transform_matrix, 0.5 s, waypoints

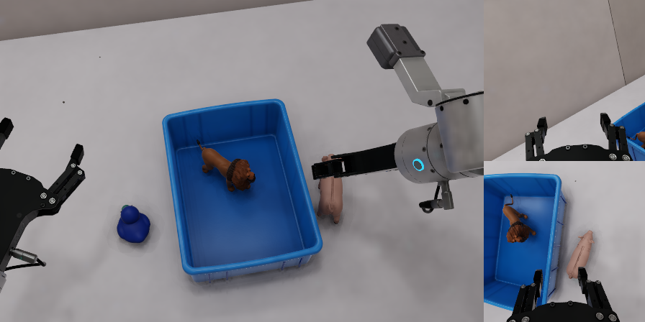R 561 -137 116, 44 34 -83, 15 -94 -31, 47. L 597 194 217, 87 -47 11, -44 -87 -22, 72. Camera 211 53 750, 51 -10 -85, -20 -98 0
right matrix: 0.886 0.150 0.439 0.561 -0.010 -0.940 0.342 -0.137 0.464 -0.307 -0.831 0.116; gripper: 0.047
left matrix: -0.199 -0.442 0.875 0.597 -0.148 -0.869 -0.472 0.194 0.969 -0.223 0.108 0.217; gripper: 0.072

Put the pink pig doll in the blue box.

right matrix: 0.867 -0.248 0.432 0.544 -0.419 -0.831 0.365 -0.172 0.269 -0.498 -0.825 0.108; gripper: 0.045
left matrix: -0.199 -0.442 0.875 0.597 -0.147 -0.869 -0.472 0.194 0.969 -0.223 0.108 0.216
